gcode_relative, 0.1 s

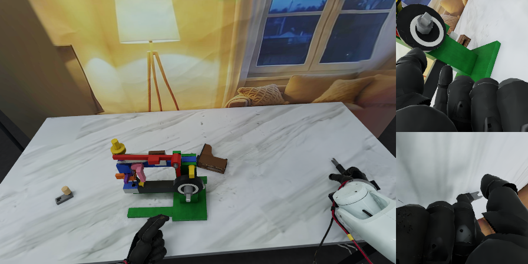R 494 -505 48, 85 21 -48, -11 97 23, 27, tips 14 -126 203, 25 -149 200, -1 -111 118, 8 -116 107, 22 -114 97. L 334 86 122, 71 -55 45, 48 -10 -87, 29, tips -14 137 198, -4 163 191, -10 125 107, -2 127 93, 8 125 80. Camera 77 -4 704, 72 -1 -70, -4 -100 -2

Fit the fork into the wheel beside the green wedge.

T1 G91 G1 X2.9 Y-7.3 Z-1.4 A-1.4 B-0.3 C0.4 S26.8
T2 G91 G1 X0.0 Y0.0 Z0.0 A0.0 B0.0 C0.0 S31.3
